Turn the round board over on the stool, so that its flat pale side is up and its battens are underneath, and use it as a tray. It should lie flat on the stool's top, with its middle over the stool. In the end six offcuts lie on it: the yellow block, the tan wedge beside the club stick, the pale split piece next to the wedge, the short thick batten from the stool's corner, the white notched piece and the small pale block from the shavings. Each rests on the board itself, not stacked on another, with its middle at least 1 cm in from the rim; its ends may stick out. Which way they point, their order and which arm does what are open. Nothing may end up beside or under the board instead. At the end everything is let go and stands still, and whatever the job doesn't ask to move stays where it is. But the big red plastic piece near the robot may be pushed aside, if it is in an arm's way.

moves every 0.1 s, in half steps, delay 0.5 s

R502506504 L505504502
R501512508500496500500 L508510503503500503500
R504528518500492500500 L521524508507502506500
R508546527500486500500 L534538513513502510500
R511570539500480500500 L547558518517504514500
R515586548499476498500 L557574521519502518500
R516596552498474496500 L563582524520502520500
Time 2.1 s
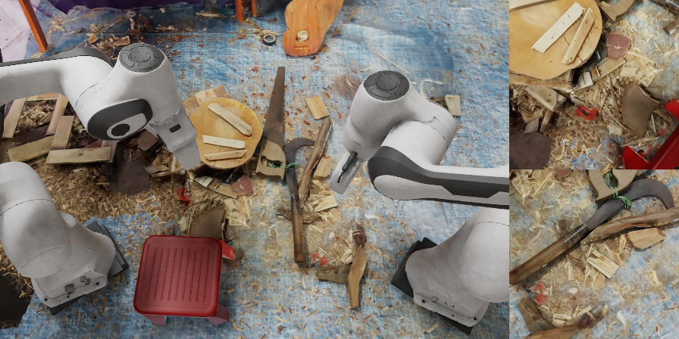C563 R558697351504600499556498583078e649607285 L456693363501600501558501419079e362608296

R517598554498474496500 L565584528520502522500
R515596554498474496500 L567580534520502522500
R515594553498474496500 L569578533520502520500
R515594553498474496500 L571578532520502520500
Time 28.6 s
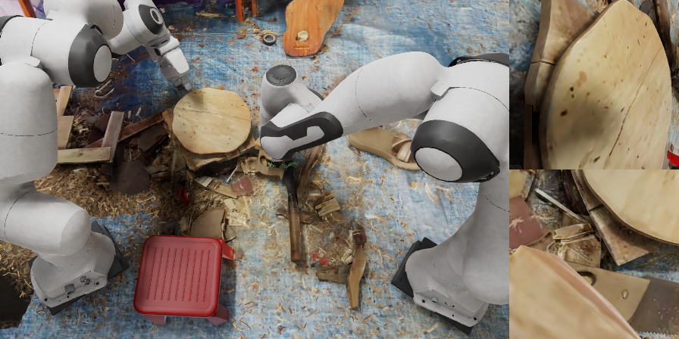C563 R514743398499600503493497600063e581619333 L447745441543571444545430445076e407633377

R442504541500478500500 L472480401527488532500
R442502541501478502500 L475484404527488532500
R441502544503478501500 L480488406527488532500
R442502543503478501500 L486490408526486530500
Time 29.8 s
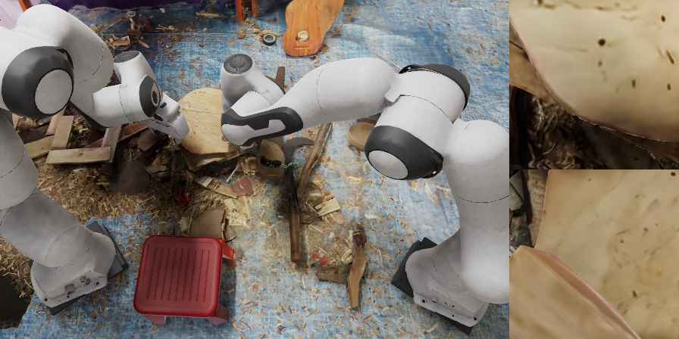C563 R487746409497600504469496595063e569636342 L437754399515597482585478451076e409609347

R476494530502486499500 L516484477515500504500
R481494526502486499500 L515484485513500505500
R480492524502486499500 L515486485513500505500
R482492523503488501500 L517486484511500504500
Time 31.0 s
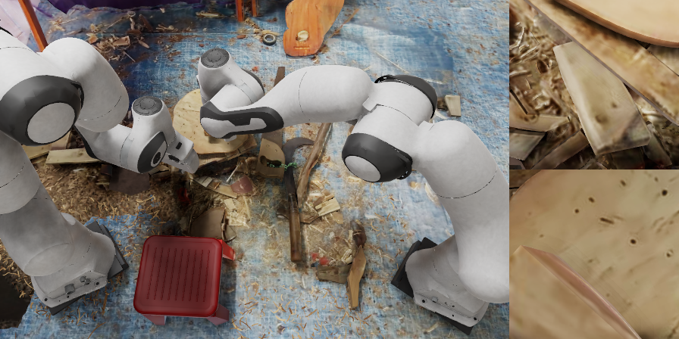C563 R475747415496600504460495591063e563647346 L439758382498600498592501461076e415608340

R500490515503492501500 L514490502505506498500
R500490515503492501500 L514490502505506498500
R499492513503492501500 L513492501504506498500
R500494509 L511492500
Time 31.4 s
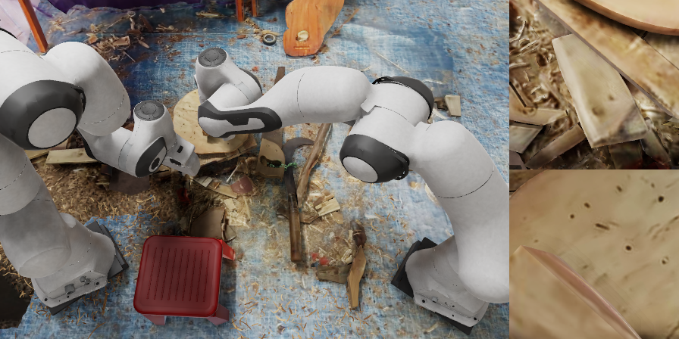C563 R474747415496600504459495591063e563648346 L440758381497600499592502462076e416608339

R499498503 L508494499
L504494500
L503494501
L501494502
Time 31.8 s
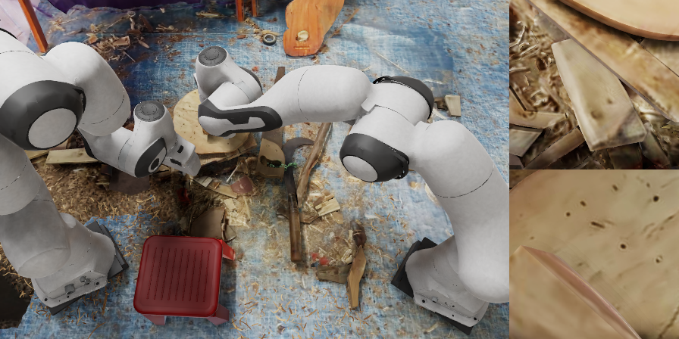C563 R474746417496600505456494590063e563649347 L441758382497600501592503460076e416608338

L500494500
L500494500
L500496500
hold
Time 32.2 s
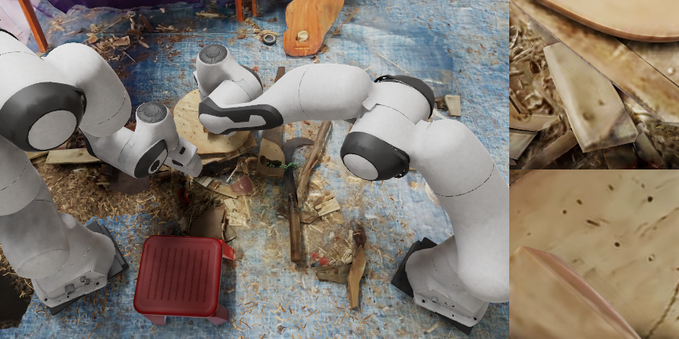C563 R474746417495600505455493589063e564649347 L441758381497600501591503459076e416608338

hold
L497500497
L497500497
L497500497
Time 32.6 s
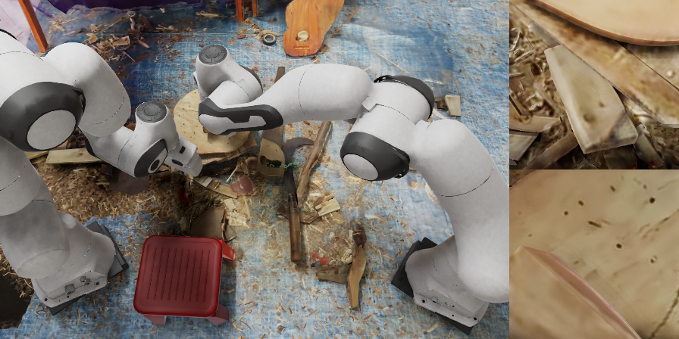C563 R474746417495600505455493589063e564649347 L442757382498600502591503459076e416608338

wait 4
R500502500 L500502500
R500504500 L503506501
R500510500 L504514500
R500516500 L506522499499500498500
R500522500 L509530500
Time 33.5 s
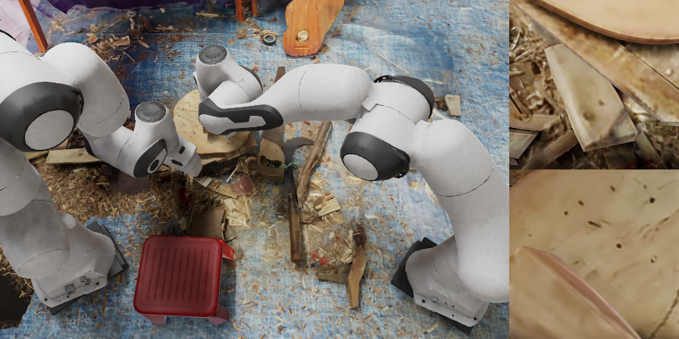C563 R474746417495600505455493589063e564649347 L441757381498600501591503459076e415608338

R500524500 L509538505499498498500
R498522501 L508546508
R496520502 L507552510
R496514502 L507558512
R496510502 L510560513
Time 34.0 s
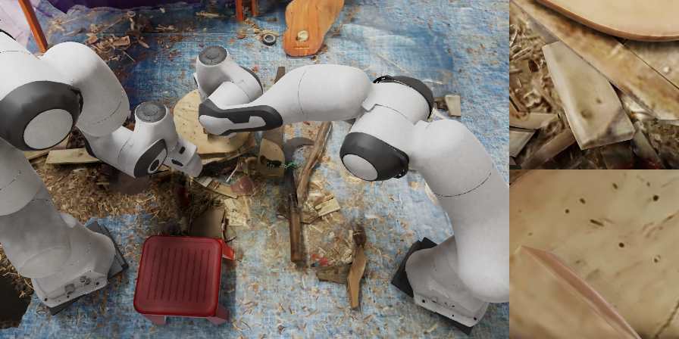C563 R474748417496600505455494589063e563649347 L442758380499600500592501460076e415608339

R497506503 L510554513
R495504504 L511550515
R495506504 L510548513
R495506504 L510544513
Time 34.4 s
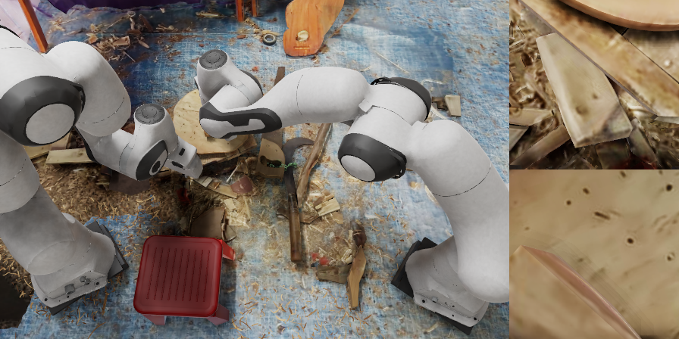C563 R475751416496600504455494589063e563651348 L442761380500600500592500461076e416610342

R495508504 L510544513
R495508504 L510544513
R495506504 L510544513
R495504504 L509542511
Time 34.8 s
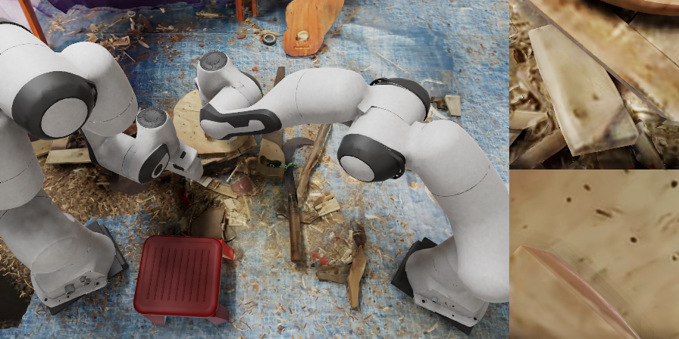C563 R475752416496600504455494589063e563651348 L442764380499600500592500461076e419612345

R495502504 L509540511
R495502504 L509536511
R496502502 L509532511
L509530511
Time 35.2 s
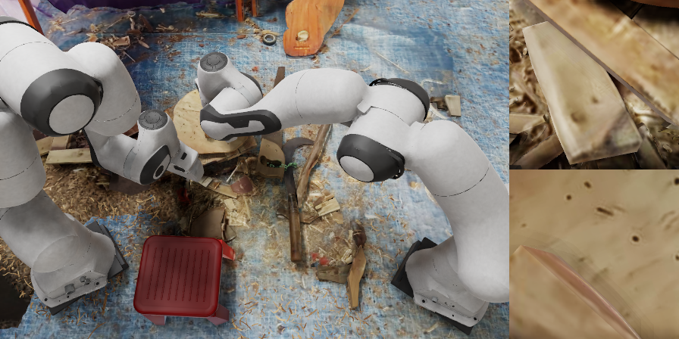C563 R475753416496600505455494589063e563651348 L442766380499600500592501461076e420613347

L509530511
L505530507
L501528502
L497522497
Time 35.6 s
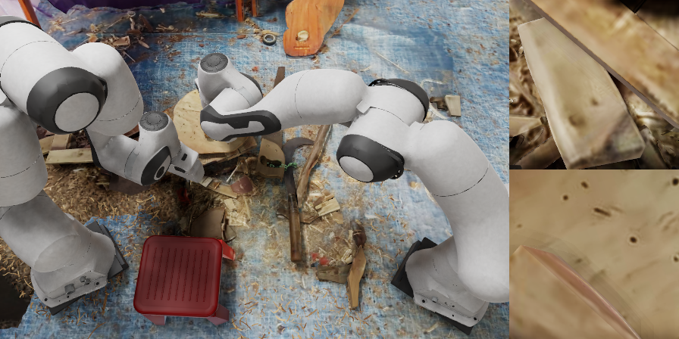C563 R474753417496600505455493589063e562652348 L442767380499600499592501461076e421615349

L494512496
L497502497
L497494499
L500490500
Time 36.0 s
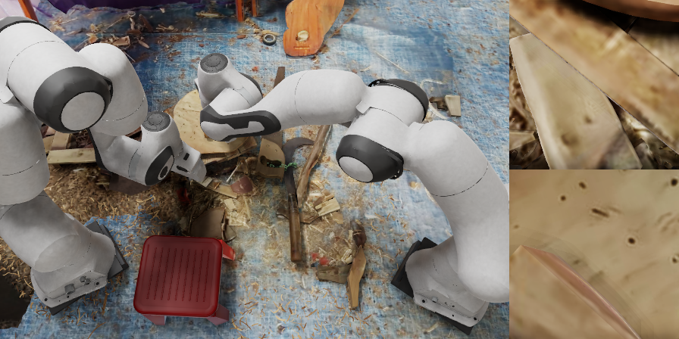C563 R474753417495600505455493589063e562652348 L444769382500600501592501460076e423616351

L500490500
L500490500
L499490498
L499490498
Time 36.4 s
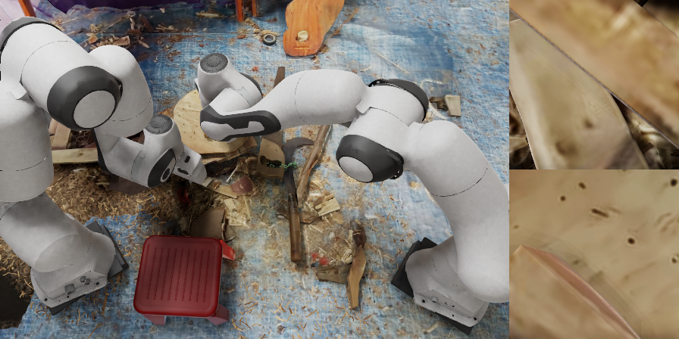C563 R474753417495600505455493589063e562652348 L443772381499600500592501460076e425619353

L499490498
L499492498
L498494496
L496496495
L495498493
L495498493
L495498493
L498498496
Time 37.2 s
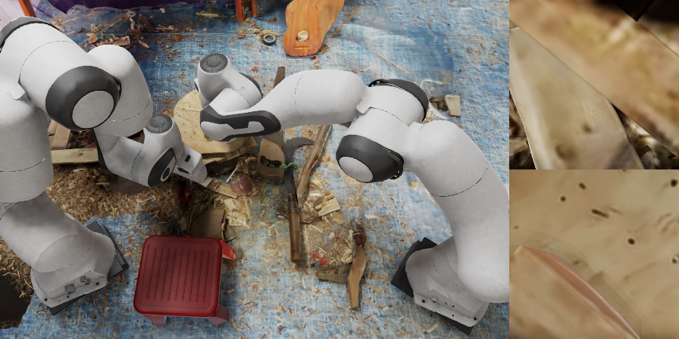C563 R474753417495600505455493589063e562652348 L444771382499600501592501460076e424618353

L499500498
hold
hold
hold
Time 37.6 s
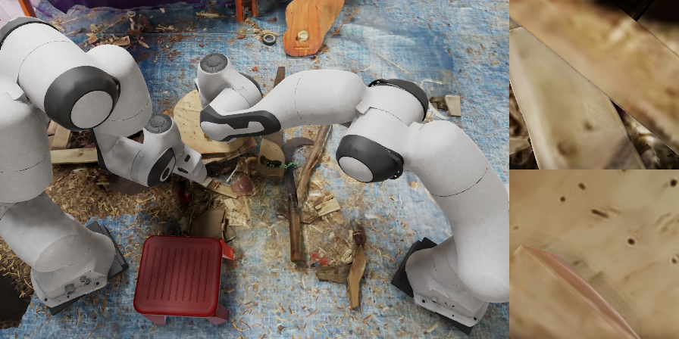C563 R474753417495600505455493589063e562652348 L443770382499600501592501460076e424618352

R500500500500502500514 L500500500499500498495
R500500500500502500514 L500500500499500498495
R500500500500502500511 L500500500499500498490
L501500502500500500490
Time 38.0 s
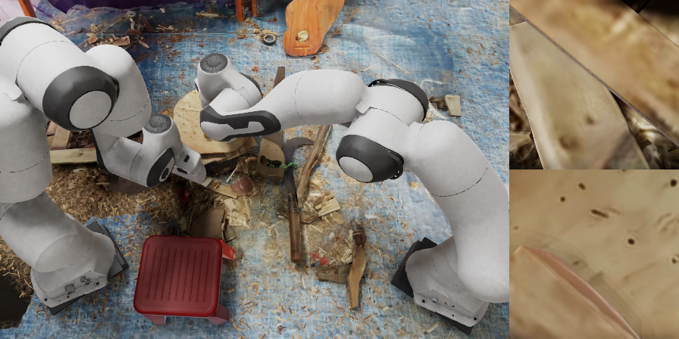C563 R474753417495600505455493589063e562652348 L443770381499600500592501460076e424618352

L501500502500500500490
L502500499500502500490
L502500499500502500490
L502500499500500500490
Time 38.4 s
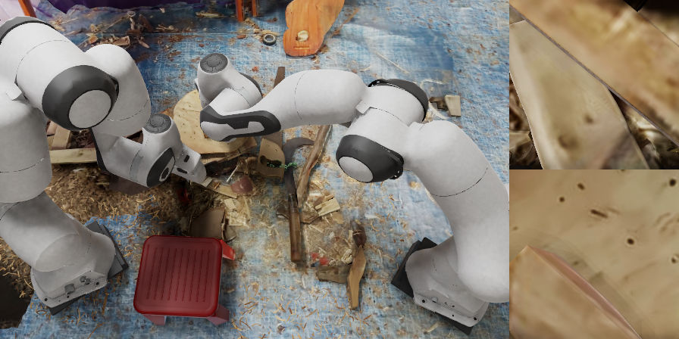C563 R474753417495600505456493589078e562652348 L443770381499600500592500461067e423618352

L502500499500500500490
L502500499500500500495
L502500499500500500495
L502500499500500500495
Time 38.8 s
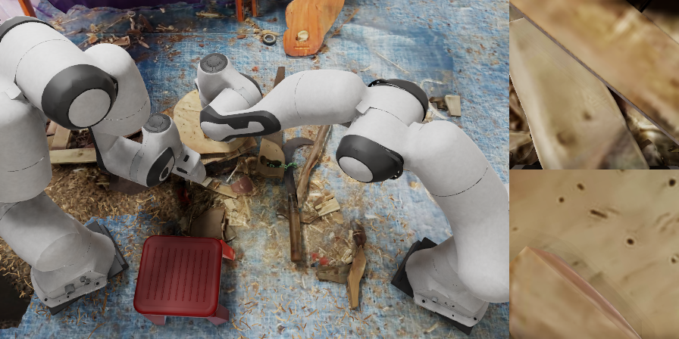C563 R474753417495600505456493589078e562652348 L443770381500600500592500460046e423618353

L502500499500500500505
hold
hold
R500492500 L500498500
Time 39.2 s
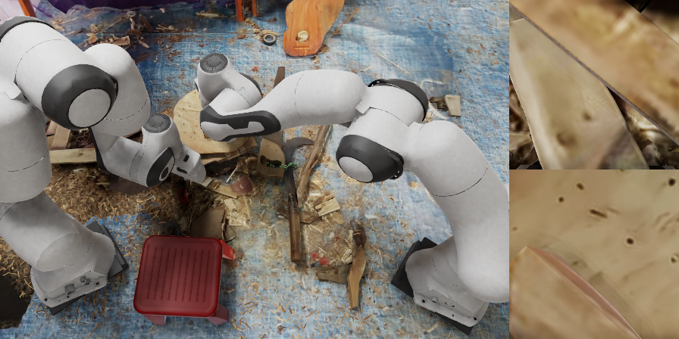C563 R474753417495600506456493589078e562652348 L443770381500600500592500460046e423617352

R502484499 L500496500
R504462498 L497490499
R508442494497498499500 L493484499
R524434485 L488482497
R541432473 L480478494
R565456458496500495495 L473482492
R585480445496500495495 L466484493
R597498437496500495500 L464488492
R602508433 L460490494
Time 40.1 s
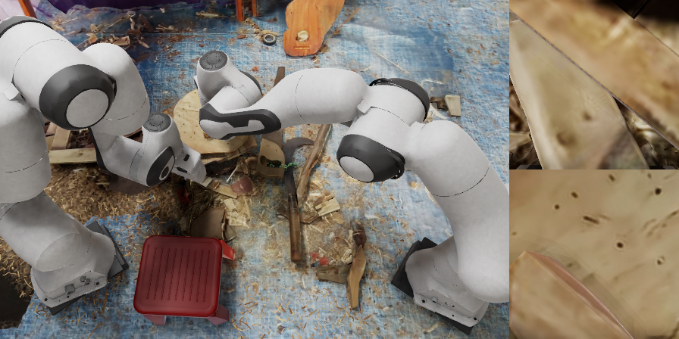C563 R473748418494600506456492589078e563649347 L443769381500600500592500460046e422617351

R603510431497502497495 L463482496
R603508431497502497495 L468474497
R601504431497502499493 L477456497
R599502432 L481440497
